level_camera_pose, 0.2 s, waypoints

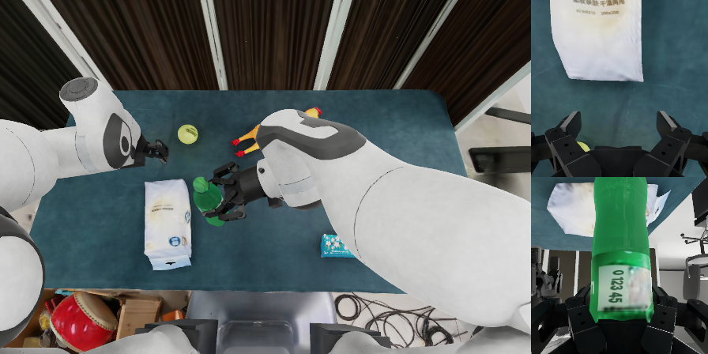R -143 648 232, -89 42 -16, 17 0 -98, 57. L -349 745 384, 1 100 4, -99 1 -13, 85. Camera 877, -1 91 41, 100 1 0
R464662308411542484517500402057 L413686346501600504401501487085

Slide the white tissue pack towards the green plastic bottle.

R464662308411542484517500402017 L408680340508600500405507469085
